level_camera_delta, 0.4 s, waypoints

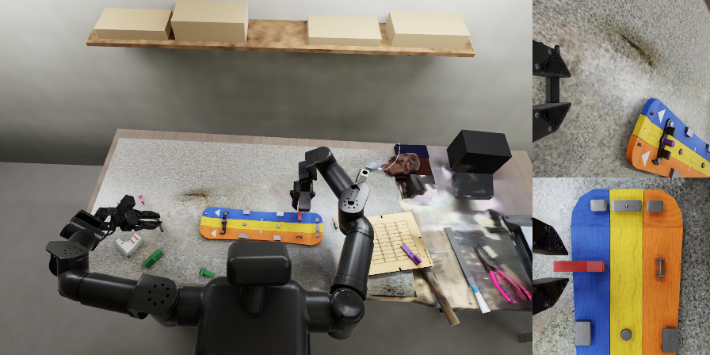R 151 1288 651, 0 100 -7, -100 0 6, 26. L -473 1287 585, 63 72 30, 44 -1 -90, 29. Camera 1344, 0 85 53, 100 0 0

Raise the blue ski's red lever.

R500521498499500500501 L500500500500500500471
